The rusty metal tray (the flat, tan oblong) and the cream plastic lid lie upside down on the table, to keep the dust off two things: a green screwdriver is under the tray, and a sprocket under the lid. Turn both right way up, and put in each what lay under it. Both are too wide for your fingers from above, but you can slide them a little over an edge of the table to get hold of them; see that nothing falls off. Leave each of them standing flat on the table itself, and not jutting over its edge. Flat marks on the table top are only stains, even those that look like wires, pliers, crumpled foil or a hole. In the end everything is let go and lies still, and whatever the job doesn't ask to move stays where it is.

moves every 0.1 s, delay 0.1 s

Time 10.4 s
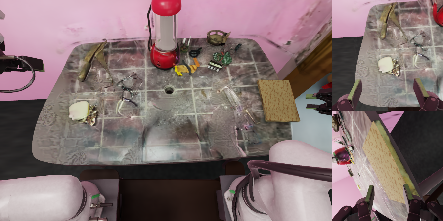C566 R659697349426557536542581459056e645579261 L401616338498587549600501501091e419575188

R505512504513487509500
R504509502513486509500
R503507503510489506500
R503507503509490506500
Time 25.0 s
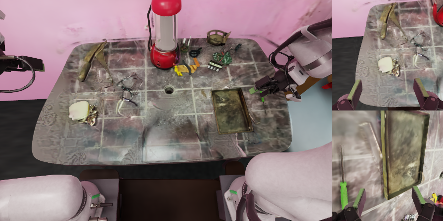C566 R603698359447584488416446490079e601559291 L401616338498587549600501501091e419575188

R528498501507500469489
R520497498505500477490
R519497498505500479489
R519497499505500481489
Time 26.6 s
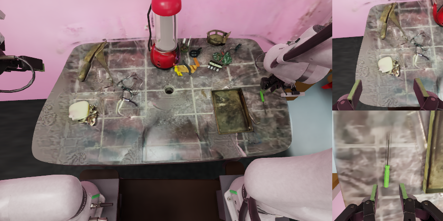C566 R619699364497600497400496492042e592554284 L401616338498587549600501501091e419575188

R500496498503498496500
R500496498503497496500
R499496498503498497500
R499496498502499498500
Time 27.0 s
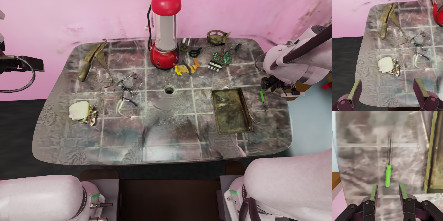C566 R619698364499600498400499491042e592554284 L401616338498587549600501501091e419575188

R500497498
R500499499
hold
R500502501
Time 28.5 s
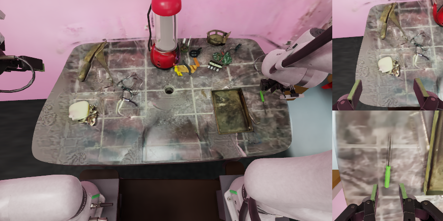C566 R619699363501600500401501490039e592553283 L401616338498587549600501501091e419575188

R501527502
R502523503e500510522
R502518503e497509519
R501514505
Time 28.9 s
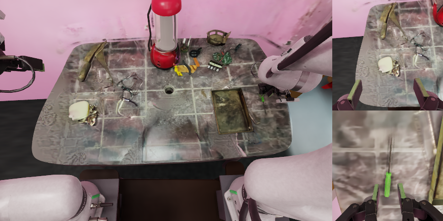C566 R619707362501600500400501491037e593556289 L401616338498587549600501501091e419575188

R499512505
R500511504
R501511503
R502509503
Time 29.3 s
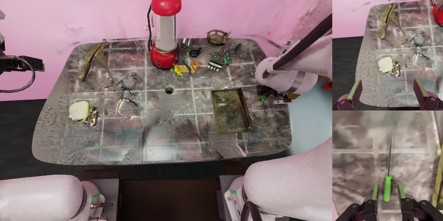C566 R619710363501600500400501491037e592558292 L401616338498587549600501501091e419575188

R501508503e493505511
R501506504e492505510
R500505504
R499503504
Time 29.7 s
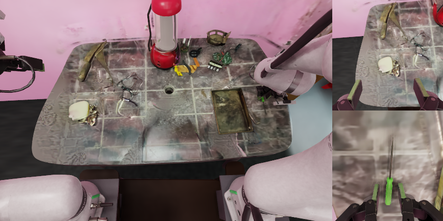C566 R619712362501600500400501492037e591559294 L401616338498587549600501501091e419575188

R500503503
R501502503
R501502503
R501501502
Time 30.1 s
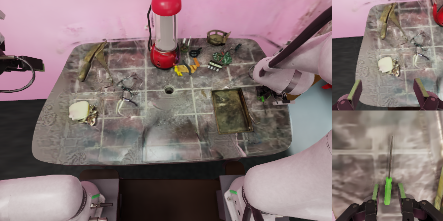C566 R619712363501600500400501491037e590559295 L401616338498587549600501501091e419575188

hold
hold
hold
hold
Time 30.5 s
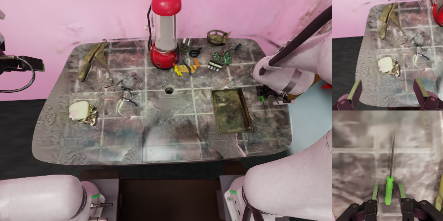C566 R619713363500600500401500490037e590559295 L401616338498587549600501501091e419575188

R499500500500500500463
R500500500500500500463
R500500500500500500466
R500500500500500500476
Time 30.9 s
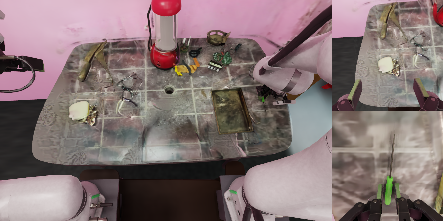C566 R619713364500600500401500490019e590559295 L401616338498587549600501501091e419575188

R500500500500500500486
R500500500500500500489e493500502
R499495500500500500489e492498498
R498490500500500500489
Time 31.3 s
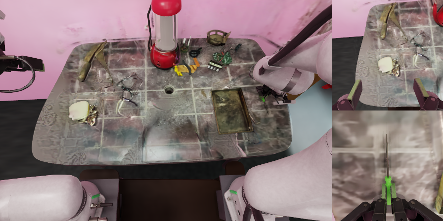C566 R619713364500600500401500490011e590559295 L401616338498587549600501501091e419575188

R486479496500499500490
R476467492499498500490
R463465487499494501490
R454466481499491501490
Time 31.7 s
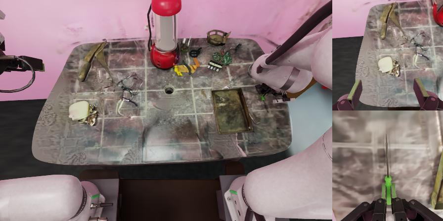C566 R617710365501600501401501487011e587558294 L401616338498587549600501501091e419575188

R453472477499490501490
R452479474499488500490
R452484474499486500490
R453487476499485500490
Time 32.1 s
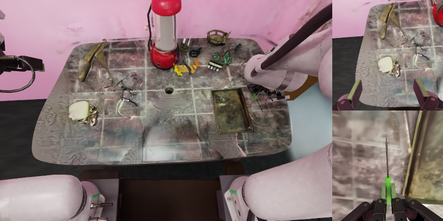C566 R603704362500600501403500475011e584554286 L401616338498587549600501501091e419575188

R452488477500483500490
R454488478500483500490
R457488479500483499490
R470489482500487499490
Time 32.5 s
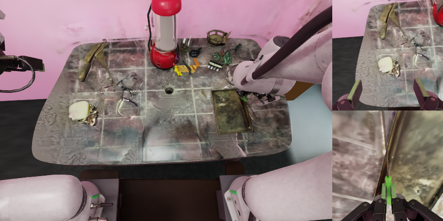C566 R589702358499600500409499459011e581552281 L401616338498587549600501501091e419575188

R476490484501488499490
R480490485501490499490
R482491486501490499490
R483491487501491500490
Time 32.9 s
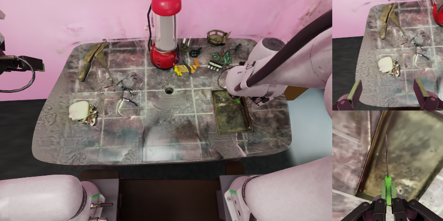C566 R581701356500600500414499449011e580551278 L401616338498587549600501501091e419575188

R486492488500492500490
R489493489500494499490
R493493490500496499490
R493493490500496499490
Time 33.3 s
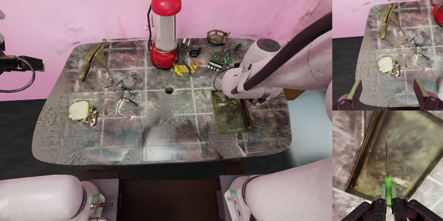C566 R576701354499600500417499444011e579550276 L401616338498587549600501501091e419575188

R493493490500495499490
R492493489500495499490
R493493489500495499490
R495493490500496499490
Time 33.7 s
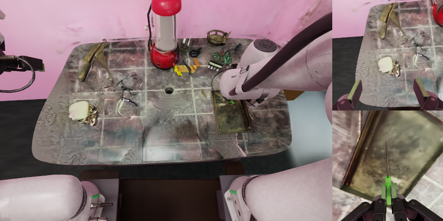C566 R574700354499600500419499441011e579550276 L401616338498587549600501501091e419575188

R498493491
R500493491
R501494491
R501494491
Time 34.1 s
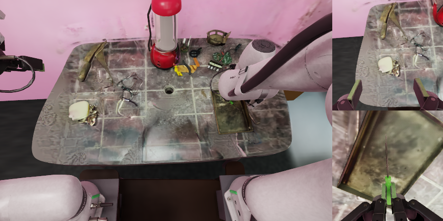C566 R573700353499600500420499440011e579550275 L401616338498587549600501501091e419575188

R501494492
R502495494
R502496497
R502499499
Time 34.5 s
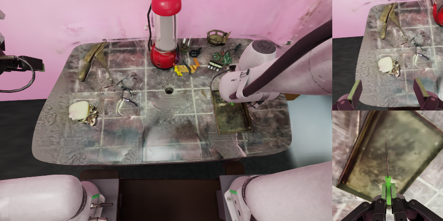C566 R573699351500600500422500438011e579549273 L401616338498587549600501501091e419575188

hold
R500502501
R500502501
R500502501
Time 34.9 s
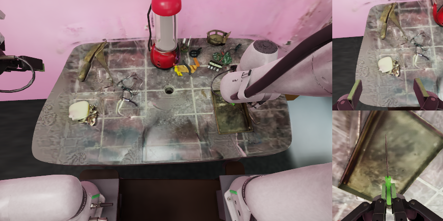C566 R573698351500600500421500439011e580549272 L401616338498587549600501501091e419575188

R500502501
R500502502
R500502502
R500502502
R500502502
R500507502
R499511502
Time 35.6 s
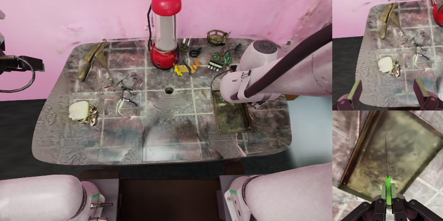C566 R573698351500600500421500439011e580549272 L401616338498587549600501501091e419575188

R498522503
R497532505
R497535505
R497535505
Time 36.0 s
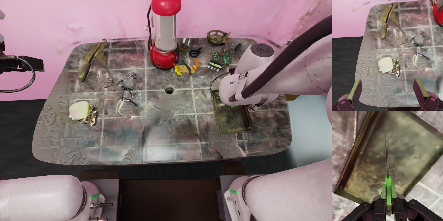C566 R573702350501600499421500439011e579550275 L401616338498587549600501501091e419575188

R497526506
R498517507
R499509508
R499504508
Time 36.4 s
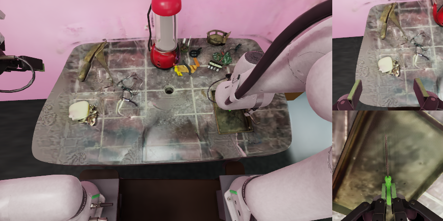C566 R573711350501600498421500439011e577553284 L401616338498587549600501501091e419575188

R499501507503500502490
R499500506503500502490
R499500505502499501522
R500501504502499501522
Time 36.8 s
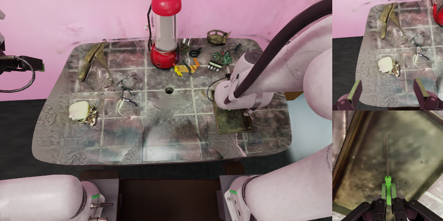C566 R572711350501600499420500439011e577554285 L401616338498587549600501501091e419575188

R500501504502499501522
R500501502501499501512
hold
hold
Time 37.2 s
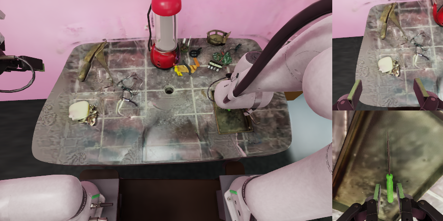C566 R572712351500600500421500439033e577554286 L401616338498587549600501501091e419575188

R500493500
R500486500
R502469500500500500511
R504453499500500500511
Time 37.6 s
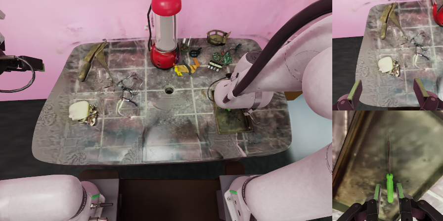C566 R572711352500600500421500438034e577553285 L401616338498587549600501501091e419575188

R508434497499500500532
R513421495500500499523
R516420493500501499540
R517424491500501499530
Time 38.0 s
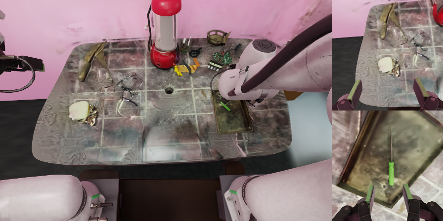C566 R573697354499600500422499438060e579549273 L401616338498587549600501501091e419575188

R515442490500501499526
R512458490499501498516
R509475490499501498507
R508487491
